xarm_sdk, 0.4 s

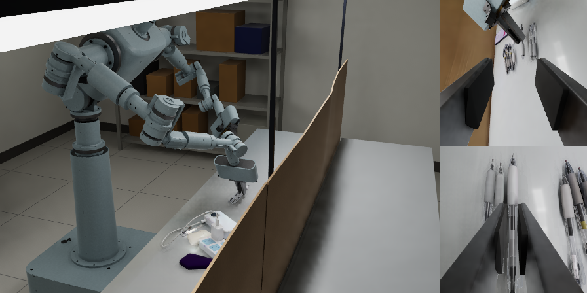R 475 21 39, 3 51 -86, 100 -4 1, 10. L 369 212 146, 52 -74 -43, -61 3 -79, 41. Camera 1001 -1676 867, -32 88 -34, 94 34 0
right.set_servo_cartesian([475.3, 21.2, 38.8, 179.4, -30.6, 88.1])
right.set_gripper_position(93)
left.set_servo_cartesian([369.3, 211.9, 145.9, -118.3, -25.5, -131.6])
left.set_gripper_position(401)

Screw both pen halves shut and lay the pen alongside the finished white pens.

right.set_servo_cartesian([482.3, 21.2, 38.4, 179.4, -30.7, 87.6])
right.set_gripper_position(34)
left.set_servo_cartesian([371.4, 213.5, 145.8, -117.9, -25.6, -131.8])
left.set_gripper_position(402)
